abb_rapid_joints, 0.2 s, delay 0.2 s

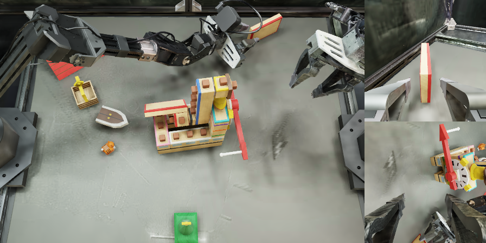R joints -32 -38 42 20 66 60, 63 -227 222, -11 47 -87, 13 88 46, 53. L joints 25 51 -11 -8 -25 8, 322 -168 44, 48 -84 -25, -87 -49 0, 40. Camera -267 12 839, 38 0 -92, 1 -100 0
T_ROB_R: MoveAbsJ [-31.6,-38.2,41.9,19.7,66.1,60.2], vmax, fine, tool0;
T_ROB_R: g_MoveTo 53.4;
T_ROB_L: MoveAbsJ [24.9,51.1,-11.5,-8.3,-25.1,7.9], vmax, fine, tool0;
T_ROB_L: g_MoveTo 40.5;

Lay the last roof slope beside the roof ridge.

T_ROB_R: g_MoveTo 54.3;
T_ROB_L: MoveAbsJ [25.1,55.8,-18.6,-8.9,-22.1,8.9], vmax, fine, tool0;
T_ROB_L: g_MoveTo 40.3;
